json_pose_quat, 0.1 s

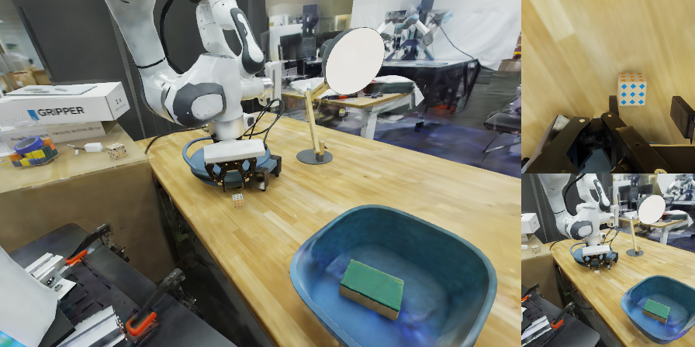R 488 -22 71, 7 8 -99, -70 72 1, 53. Camera 65 -417 423, 72 51 -48, 55 -84 -6
{"arm": {"position": [0.488, -0.022, 0.071], "rotation": [0.046, -0.376, 0.925, 0.022], "gripper": 0.053}}

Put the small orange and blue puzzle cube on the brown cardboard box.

{"arm": {"position": [0.497, -0.024, 0.045], "rotation": [0.046, -0.381, 0.923, 0.020], "gripper": 0.054}}
